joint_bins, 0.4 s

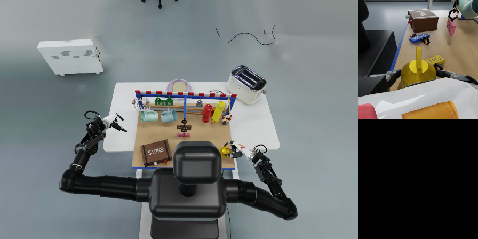R joints -17 -47 84 100 -78 22 9, 309 -253 111, -5 94 -34, 100 5 -1, 52, tips -45 109 189, -51 186 198, -51 123 149, -71 125 142, -93 128 136. L joints -56 87 -35 -99 43 -29 28, 382 373 270, 4 -73 -68, 85 38 -37, 91, tips -1 110 174, -4 222 177, 17 140 131, 32 150 122, 53 158 115. Camera -172 33 1299, 51 1 -86, 3 -100 0

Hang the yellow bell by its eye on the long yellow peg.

179 114 133 125 174 154 82 9 128 128 128 128 128 128 128 128 128 128 128 128 128 128 128 128 128 128 128 128 128 128 255 128 127 128 128 128 128 128 128 128 128 128 128 128 128 128
